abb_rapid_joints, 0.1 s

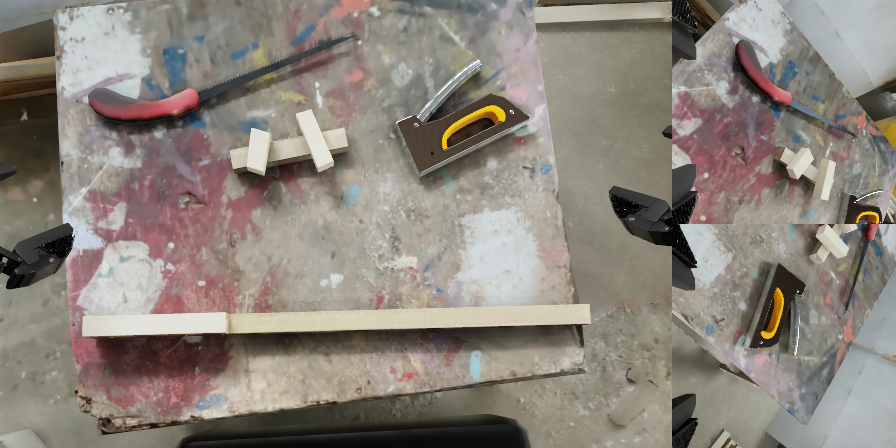R joints 12 -39 -15 -124 0 53 57, 425 -332 173, 52 42 -75, 68 -73 6, 82. L joints 11 42 14 -121 1 47 -61, 425 323 172, 48 -47 -74, -75 -66 -7, 82. Camera 200 16 1018, 20 -1 -98, -7 -100 0
T_ROB_R: MoveAbsJ [11.6,-38.8,-14.8,-124.5,-0.1,52.7,57.4], vmax, fine, tool0;
T_ROB_R: g_MoveTo 82.4;
T_ROB_L: MoveAbsJ [10.6,41.6,13.8,-121.3,0.9,46.8,-60.8], vmax, fine, tool0;
T_ROB_L: g_MoveTo 82.4;

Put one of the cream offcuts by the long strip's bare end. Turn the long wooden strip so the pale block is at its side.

T_ROB_R: MoveAbsJ [11.2,-51.0,-13.8,-126.2,-1.5,50.6,68.1], vmax, fine, tool0;
T_ROB_L: MoveAbsJ [10.3,53.5,12.7,-121.1,2.0,40.4,-72.2], vmax, fine, tool0;
